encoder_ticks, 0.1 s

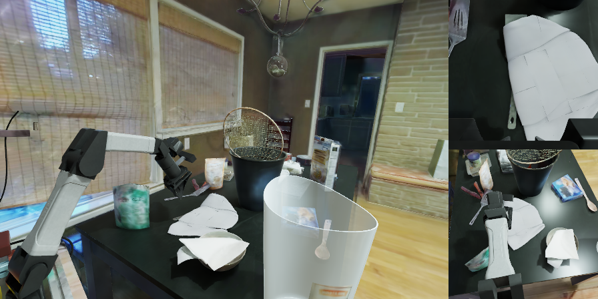R joints 15 122 109 -45 8 13, 494 115 124, 54 0 -84, -1 -100 -1, 32. Camera 30 -626 518, 69 69 -22, 71 -70 2
2216,3441,3293,1535,2140,2198,32

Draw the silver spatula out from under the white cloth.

2232,3486,3205,1637,2155,2226,32
